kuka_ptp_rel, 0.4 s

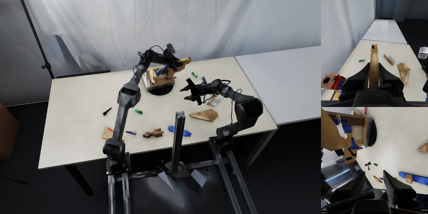R joints 9 71 -35 64 38 14, 264 -131 193, 47 61 -63, -54 -37 -76, 46. L joints -30 136 -138 -53 58 63, 445 -141 271, 15 -87 -48, -99 -17 -2, 18. Camera -560 166 1146, 62 -12 -78, -18 -98 0

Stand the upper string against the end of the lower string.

R: PTP_REL {A1 0.04, A2 -0.02, A3 0.03, A4 0.02, A5 -0.40, A6 0.06}
R: GRIP(46.5)
L: PTP_REL {A1 0.22, A2 -2.72, A3 9.56, A4 -2.80, A5 -1.85, A6 5.99}
L: GRIP(3.9)
